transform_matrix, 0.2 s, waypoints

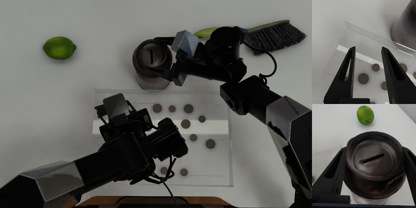R 406 15 154, 31 91 -26, 95 -32 0, 70. L 289 95 118, 75 30 -59, 38 -92 2, 37. Camera 103 1 876, 25 1 -97, 0 -100 -1
right matrix: 0.082 0.947 0.311 0.406 0.248 -0.321 0.914 0.015 0.965 0.002 -0.261 0.154; gripper: 0.070
left matrix: 0.538 0.380 0.752 0.289 0.239 -0.925 0.296 0.095 0.808 0.021 -0.589 0.118; gripper: 0.037

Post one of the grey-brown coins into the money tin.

right matrix: 0.059 0.972 0.226 0.409 0.253 -0.234 0.939 0.015 0.966 0.002 -0.260 0.155; gripper: 0.059
left matrix: 0.565 0.415 0.714 0.296 0.255 -0.910 0.327 0.065 0.785 -0.003 -0.620 0.096; gripper: 0.036
